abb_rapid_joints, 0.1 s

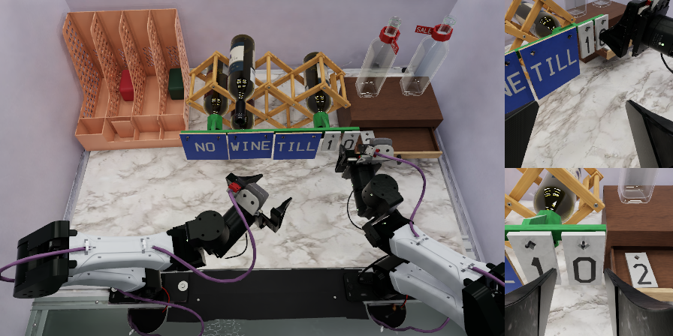R joints 27 53 14 42 26 0, 315 -221 186, 100 4 4, 4 -100 -2, 46. L joints -79 61 27 41 -34 3, 173 -10 236, 73 -67 9, -68 -74 0, 86. Camera -170 42 941, 49 -1 -87, -1 -100 0
T_ROB_R: MoveAbsJ [27.1,52.7,13.6,42.1,26.2,-0.2], vmax, fine, tool0;
T_ROB_R: g_MoveTo 46.5;
T_ROB_L: MoveAbsJ [-78.6,61.2,26.6,41.0,-34.1,3.1], vmax, fine, tool0;
T_ROB_L: g_MoveTo 85.7;

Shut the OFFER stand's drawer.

T_ROB_R: MoveAbsJ [31.0,40.2,9.5,30.7,30.7,0.0], vmax, fine, tool0;
T_ROB_R: g_MoveTo 45.7;
